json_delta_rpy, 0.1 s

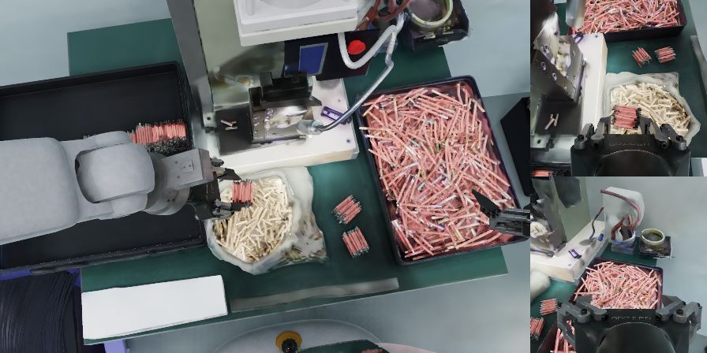R 303 -332 169, 78 24 -57, 29 -96 0, 102. L 358 64 111, 10 -50 -86, -99 -2 -11, 43. Camera 100 65 1012, 29 -5 -95, -16 -99 0

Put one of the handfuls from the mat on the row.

{"left": {"position": {"x": 5.4, "y": 12.1, "z": 0.6}, "rotation": {"roll": -0.1, "pitch": -0.2, "yaw": 0.5}, "grip": 0.25}}
